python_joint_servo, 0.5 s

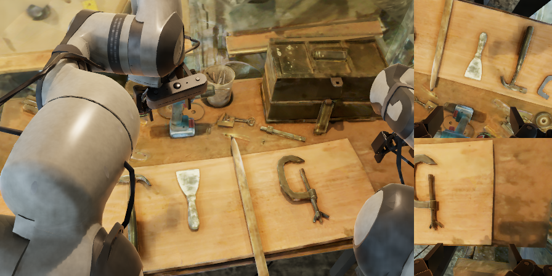R joints -48 8 30 -114 -5 120 -36, 543 -398 245, 0 0 -100, 33 -94 0, 88. L joints 34 -16 -36 -120 -10 108 148, 492 158 361, 0 0 -100, -55 84 1, 88. Camera -77 -32 1058, 59 10 -80, 18 -98 0
right.servo_j([-0.834, 0.143, 0.526, -1.994, -0.081, 2.099, -0.626])
right.gripper.move(0.088)
left.servo_j([0.589, -0.273, -0.626, -2.095, -0.171, 1.877, 2.578])
left.gripper.move(0.088)

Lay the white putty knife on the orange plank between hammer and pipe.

left.servo_j([0.584, -0.274, -0.624, -2.095, -0.176, 1.879, 2.581])
